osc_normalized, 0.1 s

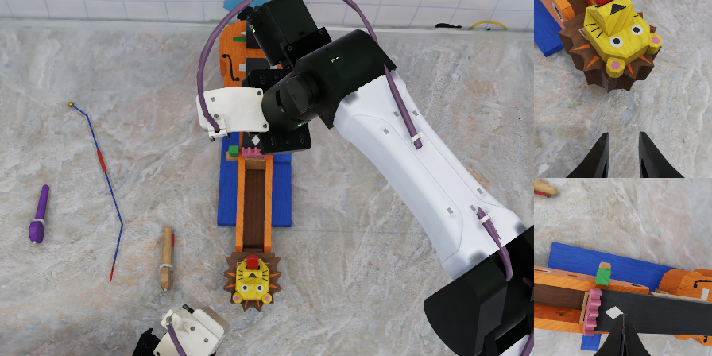R 420 15 188, 27 39 -88, 92 19 36, 0. L 164 64 91, 64 -50 -58, -62 -79 -1, 19. Camera 1 8 841, 47 -2 -88, 1 -100 2

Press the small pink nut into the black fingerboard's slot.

[0.000, 0.000, 0.000, -0.003, 0.003, -0.003, 1.00, 0.000, 0.000, 0.000, 0.000, 0.000, 0.000, 0.58]
